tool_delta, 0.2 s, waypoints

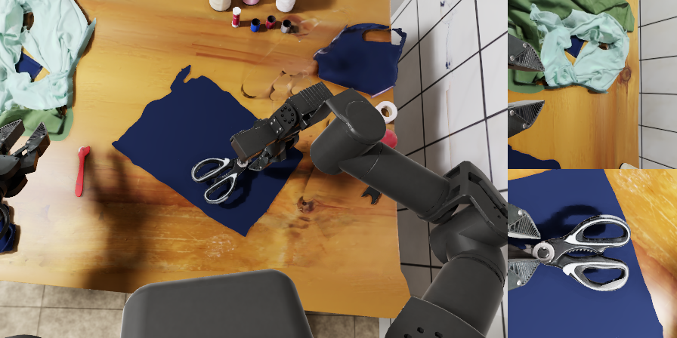R 77 828 198, -29 94 -18, -54 -1 84, 25. L -358 737 221, 7 59 81, 100 -1 -8, 37. Camera 880, 10 97 20, 99 -10 0

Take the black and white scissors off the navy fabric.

R492469487499500504475 L500500500500500500501
